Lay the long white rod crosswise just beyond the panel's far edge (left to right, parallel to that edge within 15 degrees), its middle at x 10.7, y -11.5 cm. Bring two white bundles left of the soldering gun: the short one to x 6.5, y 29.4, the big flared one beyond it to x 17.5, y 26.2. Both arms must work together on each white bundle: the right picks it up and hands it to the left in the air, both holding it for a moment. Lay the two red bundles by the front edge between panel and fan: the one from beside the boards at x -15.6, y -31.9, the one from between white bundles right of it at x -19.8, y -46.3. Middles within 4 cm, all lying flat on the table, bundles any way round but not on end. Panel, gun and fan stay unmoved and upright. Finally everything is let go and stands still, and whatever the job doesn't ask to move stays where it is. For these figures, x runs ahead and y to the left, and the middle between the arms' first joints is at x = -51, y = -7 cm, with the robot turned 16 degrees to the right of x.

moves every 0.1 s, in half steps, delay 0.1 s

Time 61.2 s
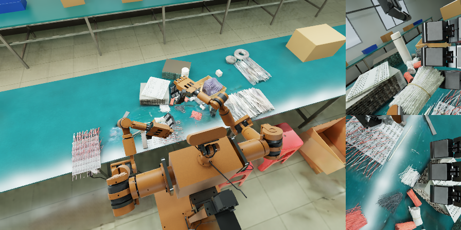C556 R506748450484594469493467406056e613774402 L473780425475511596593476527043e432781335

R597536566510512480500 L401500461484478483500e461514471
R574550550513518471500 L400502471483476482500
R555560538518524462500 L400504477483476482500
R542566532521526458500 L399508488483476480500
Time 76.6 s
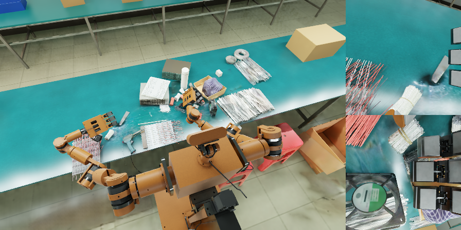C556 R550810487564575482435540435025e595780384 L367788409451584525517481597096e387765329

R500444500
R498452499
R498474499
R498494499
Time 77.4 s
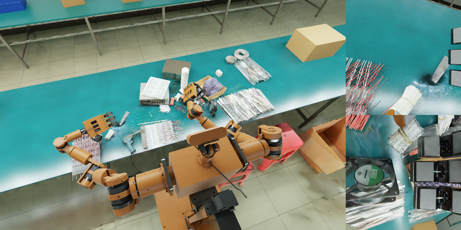C556 R550798487564575482435540435025e595778388 L367788409451584525517481597096e387765329

hold
R495490496497496501493 L516498501503504503485
R490482493497494503493 L534494500506508508485
R482472490494490505500 L557490499510514514500
R479462487492488506500 L576490498516520517500
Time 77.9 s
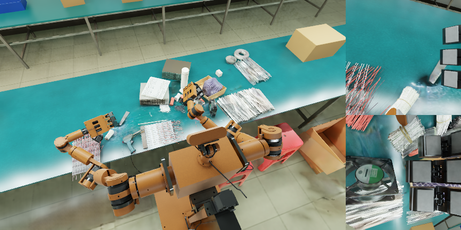C556 R549795486564575483437538432017e595778388 L371786409448580530521479595082e390768329

R470454480491484510500 L590488499519524520500
R463448476489480509500e507488523 L599486499518528522500
R453450471486478510500e503482530 L603484498518528522500
R447452469486476510500 L602484500520528523500
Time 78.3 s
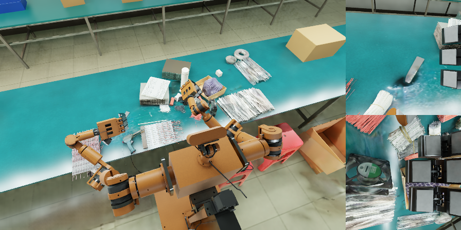C556 R542785482561577485444529422017e596776390 L390783409444566549542472586081e399775328

R442458465486476510500 L602484500520528523500
R437468462486478510500 L603484498520526523500e530522484
R431476460486478510500 L603484498520528525500e524520482
R429482459486478510500 L601484498520528525500
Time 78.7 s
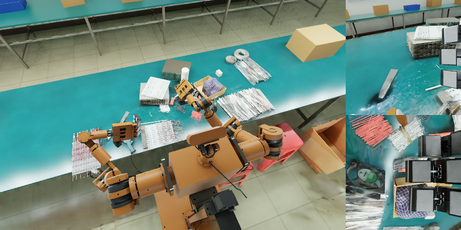C556 R532778476559580486455518413017e594773393 L410780408445550567562470572081e407780326

R429484459488480511500 L601484498520526523500
R429486457489480509500e486480512 L603484498520528523500
R429486457487478509500e487476515 L602484500520528523500
R431486460489478509500 L602484500518526524500
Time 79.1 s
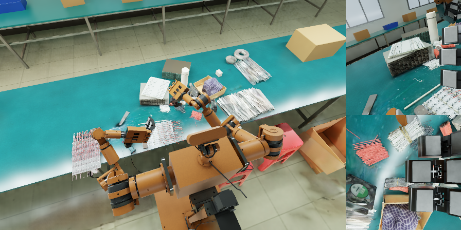C556 R515774466554583488470505405017e589768395 L435777408457526586583474550081e414783326

R429488457489480509500 L605486507518524522500e517496512
R431488453489480509500 L609486513519524520500e518494516
R439490452489482507500 L609492525515520519500
R446494450492486506500 L610496536512518516500
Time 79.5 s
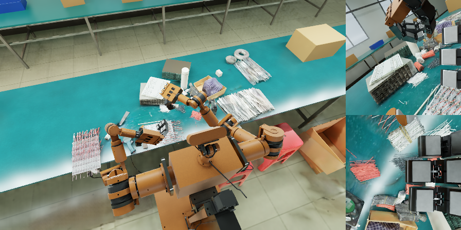C556 R501772456551585488485495401017e584765395 L458774410471508595594483530081e419783329

R457496451494488506500e492492500 L601500540509514511500
R464498453494490505500e495494503 L593502544508510509500
R474500463495492503500 L576504540506506506500
R478498468497494501500 L560504535505504504500
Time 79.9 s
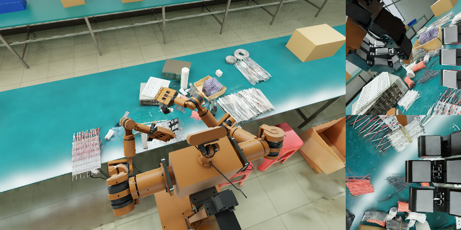C556 R491771446548587488494490401017e582763394 L479774418480500598597489520081e428780335

R483500474 L544502526
R488500479497498501500 L533500516501502503500
R495502490 L516500509
Re506498508 L503500503
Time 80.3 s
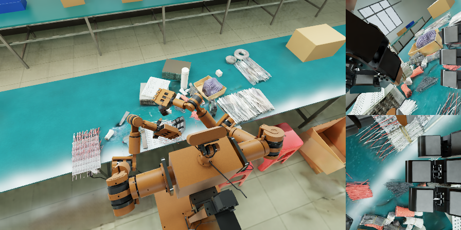C556 R488771442547587488496488401017e580763392 L487775423482497598598491518081e432778338

Re506498508
hold
hold
hold
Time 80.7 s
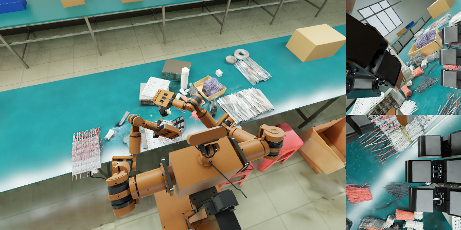C556 R487771440547587487497487401017e580763393 L488775424482497598598491518081e432777339

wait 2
L496492513499508496500
L489484528499516489500
L489480543498516487500
L490480551497516489500
L494484546498510493500
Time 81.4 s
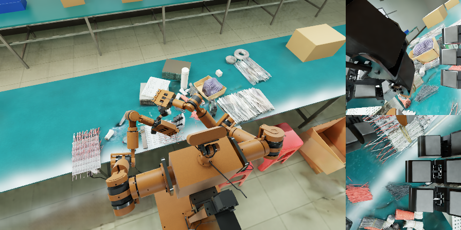C556 R487771440547587487497487401017e580763393 L487772431493499600598484507081e431773344

L497488537
L507496519500500500460
L513500506500500500460
L514502502500500500489
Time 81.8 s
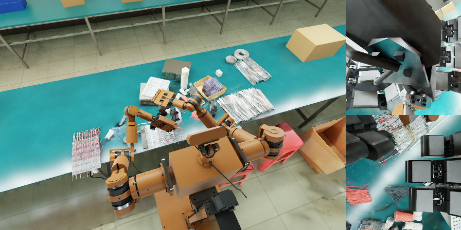C556 R487770440546588487497487401017e580763393 L487771436496500600598482504041e430768349

L512502502500500500483
L508500500
L506500500
L504500499
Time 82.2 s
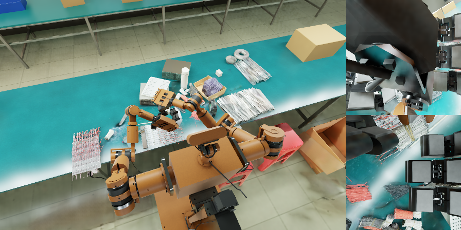C556 R487770440546588488497488401017e580763393 L488771437495500600598483505026e431767349

hold
hold
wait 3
R500500500500500500540
R500500500500500500540
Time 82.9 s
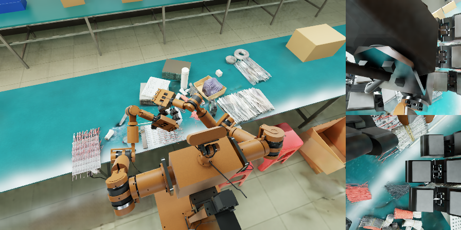C556 R487770440546588488497488401031e580763393 L488771437495500600598482505026e431768349

R500500500500500500511
hold
hold
hold
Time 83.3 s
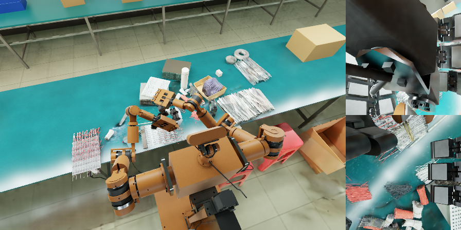C556 R487770440546588488497488401057e580762393 L489771437495500600598482505026e432768349

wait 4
R500478500 L503522497
R500458500 L504542493
R500432500 L484556478495496496500
R500410500 L465564464492492493500
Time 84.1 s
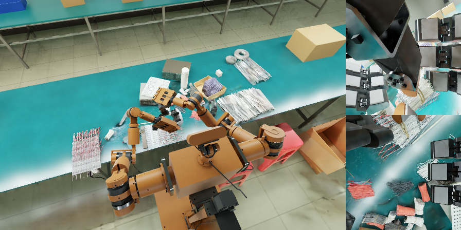C556 R489766442548587487495487401057e579759395 L490776436495500600598481505026e431771346

R526406518 L434536450488486490500
R554412536 L407508442483482486500
R580456552 L398496443483480486500
R599496566 L398496443483480486500
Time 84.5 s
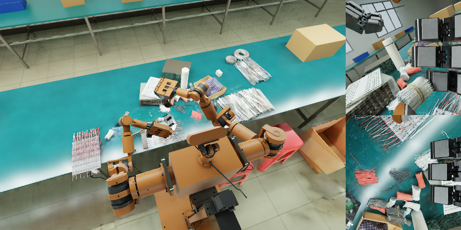C556 R495747446547588489497489401057e578751400 L474781426484510598595475518026e426779336

R595526573505496497527 L399498448482480484500
R588540580510492495527 L401504448480478483500
R566556579515488492506 L402506453480476483500
R543570576518484489500 L402510457481476481500
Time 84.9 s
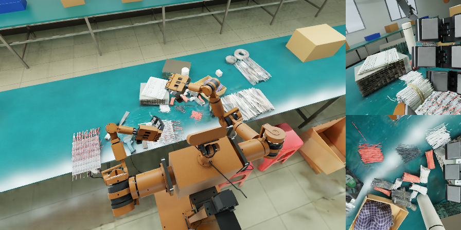C556 R515753462551586496501494400083e591757406 L452781414470528591587468538026e419783328

R526578571521482488500e536546484 L402512459479474481500
R515582565523482488500e530546478 L403512462479474481500
R512586564523482488500 L405516462479474481500
R510584564523480486500 L402516464476472482500
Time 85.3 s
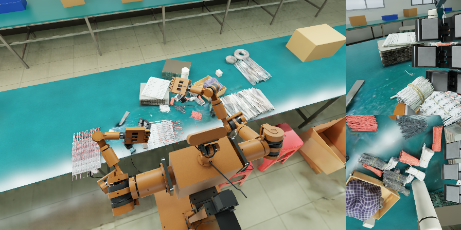C556 R520768476558581514513508401083e599766404 L434784407460544580574465557026e414785322

R514584563523480488500 L404516464476474482500
R514584563523480488500 L402514464479474481500
R511578558519482487500 L402514464479472481500
R511568552518486491500e509510492 L404514464479474481500
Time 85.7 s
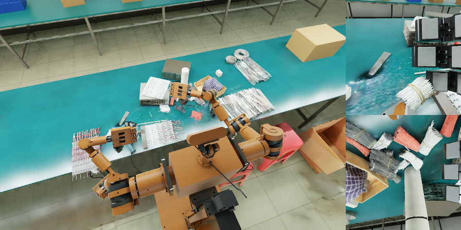C556 R524787492562567541532526409083e608771403 L410788398452566558553468579026e406785317

R508556542514488494500e501510490 L402516464477474480500
R505548533510490495500 L402516464476474482500
R504534522508492496500 L412538466481478486500
R504524516505496497500 L421560471486484490500
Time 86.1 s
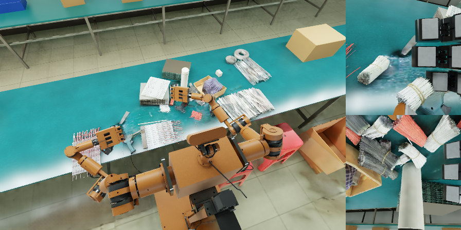C556 R526799501562558554542533416083e610773402 L389792390454580537532477592026e398782313

R501512509 L441572480492492493500
L460574488
L476562490
L485550493
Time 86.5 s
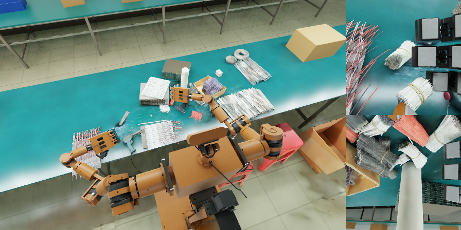C556 R527801503561556555544534417083e610773402 L378807387455584531526479594026e393781309

L492538498
L497530497
L499516497
Re492502493
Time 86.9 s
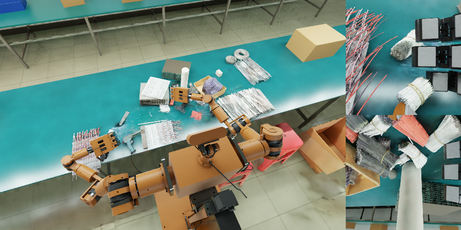C556 R527801503561556555544534417083e610773402 L376814386455584530526480594026e392781308

Re492502493
hold
hold
hold
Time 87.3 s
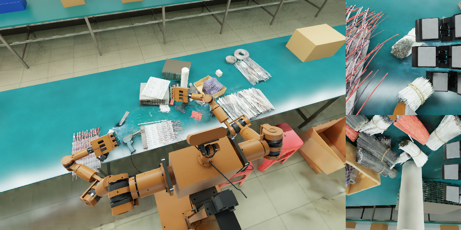C556 R527801504561556556543535417083e609773402 L376814386455584530526480594026e392781307

hold
R501500498501506504477 L500500500500500500540
R502498494501514509477 L500500500500500500540
R505498491502524513500 L499500497500500500514
R504496489503532518500 L497500495
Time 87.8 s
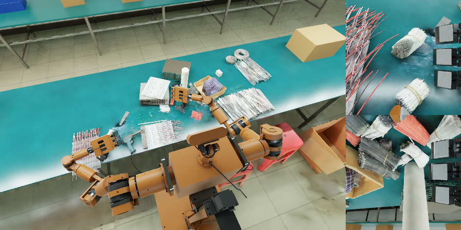C556 R527801503563559551535537414059e608775398 L376814386455584530526480594068e392781307

R505496489504538522500 L497482495
R506496487503542524500 L499464497
R507498485503544524500 L500446500
R505498485505544525500 L500434500
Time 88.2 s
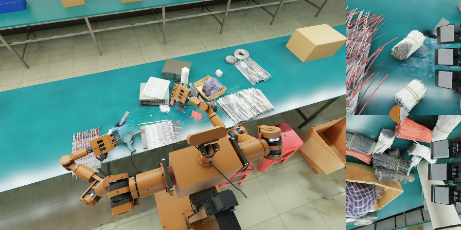C556 R528800500564569533502542409059e601780386 L376810385455585529526481595069e392780308

R502502488505546525500 L498432499
R497508489502546526500 L498436499
R497514491501544525500 L498450499
R492512493502544528500 L500460500
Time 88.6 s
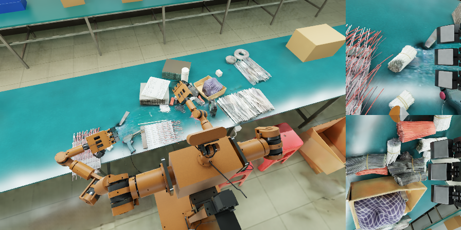C556 R528799498559579516465543417059e582777370 L376796385455584530526481595069e390778310

R494520492499544531500 L500480500
R499512497501538525500 L499494502e493498487
R498506499501530517500 Le495500484
R500502500502524513500
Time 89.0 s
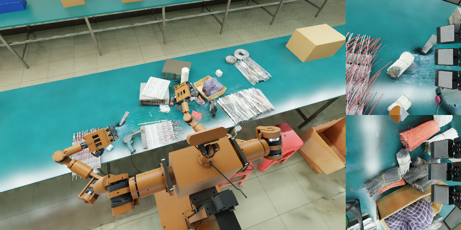C556 R527803497545589501435534432059e576771374 L376792385455584530526480594069e388777310

R500502500501518511500
R500502500500514506500
R499500502501506504500
hold
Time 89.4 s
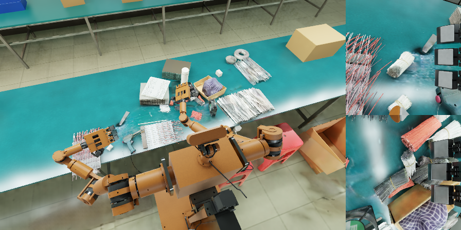C556 R527803497538592497425529441059e575766380 L376792385455584530526480594069e388777310

hold
hold
hold
R508510509501502504508
R516520517503502509508
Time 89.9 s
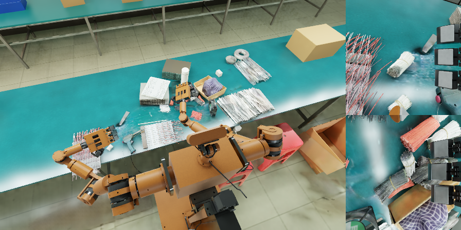C556 R526803497537593497424528441062e575766380 L376792385455584530526480594069e388777310

R521530521505502510500
R521538521506502508500
R513534512
R505528504
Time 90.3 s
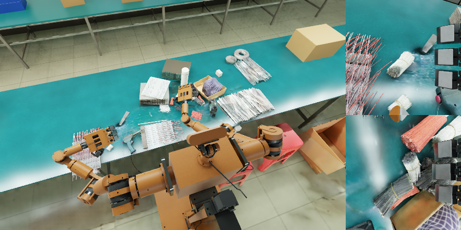C556 R530811501530595499422524443066e577767383 L376792385455584530526480594069e388777310

R502514501
hold
hold
hold
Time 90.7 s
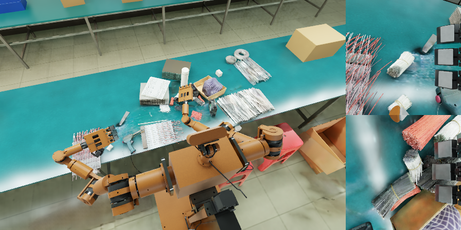C556 R531812502531595500421526444066e578766385 L376792385455584530526480594069e388777310

R500502500
R500504500
hold
R500504500
R500506500
R500504500
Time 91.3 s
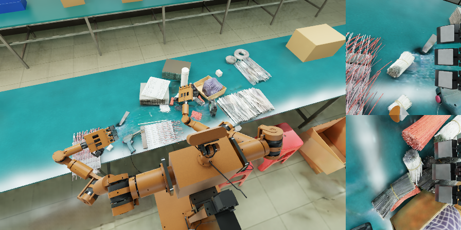C556 R531813502531595500421526444066e577766385 L376792385455584530526480594069e388777310

R500500500
hold
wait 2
R502500501499502497494
R504500501499502497494
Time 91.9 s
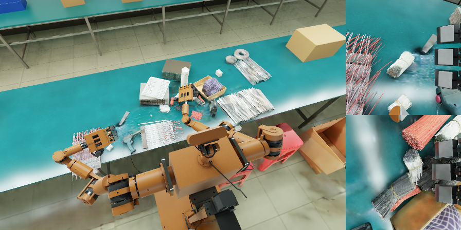C556 R532813502532595500421526444062e577765385 L376792385455584530526480594069e388777310

R506500502497502497500
hold
R502498501499504497496
R504500501497504495500
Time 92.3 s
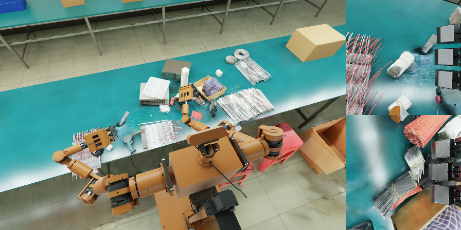C556 R533814502534594498421527445056e576764386 L376792385455584530526480594069e388777310

R503498503498504493500
R503498503497504495500
R501494503
R502498501
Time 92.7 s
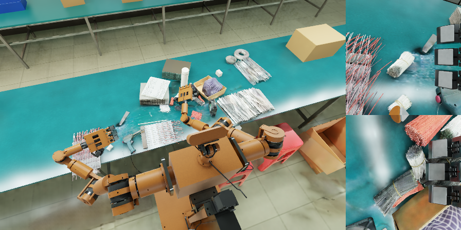C556 R533814503536593495421528446054e573758389 L376792385455584530526480594069e388777310

R502504501
R502506501e490470514
Re490472514
R500500500e487482502
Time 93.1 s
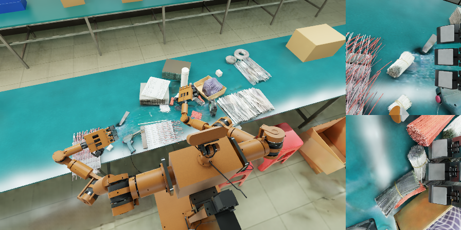C556 R533815502536593495421527446054e573755391 L376792385455584530526480594069e388777310

R500502500e485490495
R498504499e486494491
Re486496491
Re490498493
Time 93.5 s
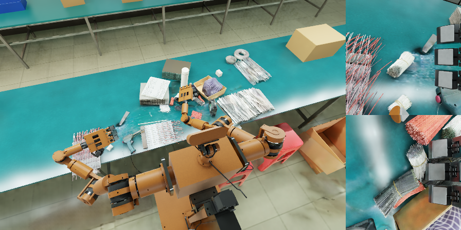C556 R534816503536593495420528446054e573754392 L376792385455584530526480594069e388777310

hold
hold
hold
hold
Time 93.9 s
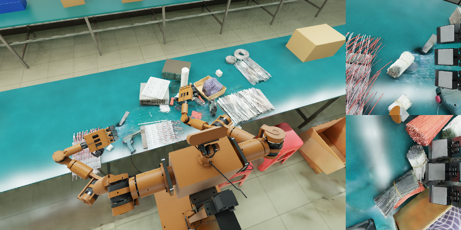C556 R534816503536593495420528446054e572753391 L376792385455584530526480594069e388777310

hold
R499500502500500500496
R501500504
R500498506500500500496
R498498506500500500495
R499498504500500500494
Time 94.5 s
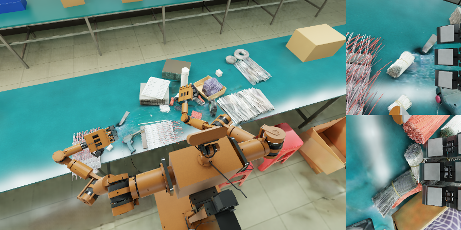C556 R534815504536593495421528446043e572752392 L376792385455584530526480594069e388777310

R499498502500502500492
hold
hold
R497496495501500498496
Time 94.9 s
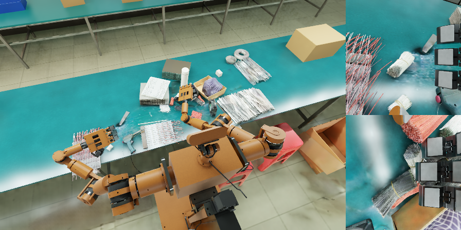C556 R534815504535593495420527446035e571753391 L376792385455584530526480594069e388777310

R493492489
R491490482
R492488479e518558462
R500490473
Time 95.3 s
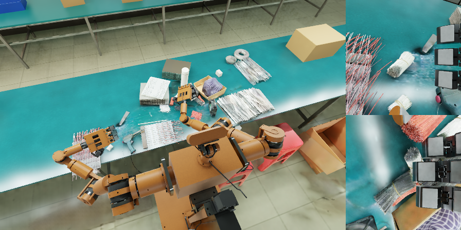C556 R531812501537593495421528446030e573758388 L376792385455584530526480594069e388777310

R504494468
R506490468499500502496
R511492470
R513498473
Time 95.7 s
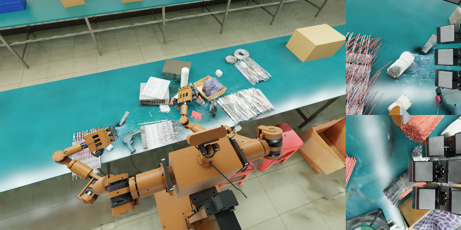C556 R532809495537593496421529446025e576768379 L376792385455584530526480594069e388777310

R510498476
R504502487
R499502496
hold
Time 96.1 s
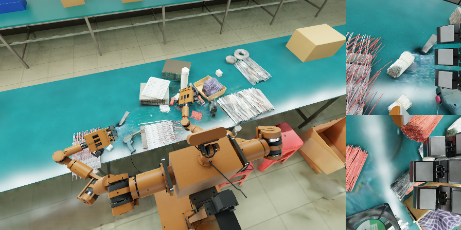C556 R534809491537593495421528446025e578773374 L376792385455584530526480594069e388777310

hold
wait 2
R503496482
R506490466
R511486443
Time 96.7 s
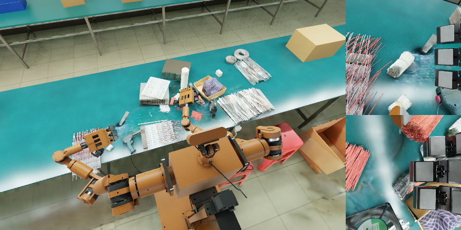C556 R535808489536593495421528446025e579775371 L376792385455584530526480594069e388777310

R517482426
R526484408
R536486398
R546496397
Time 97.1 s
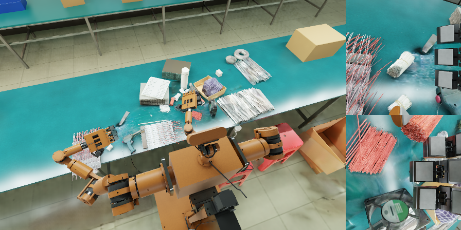C556 R540804473537593495421529446025e583782354 L376792385455584530526480594069e388777310

R557500398
R562504400
R562504400e566520409
R569508406e576516417
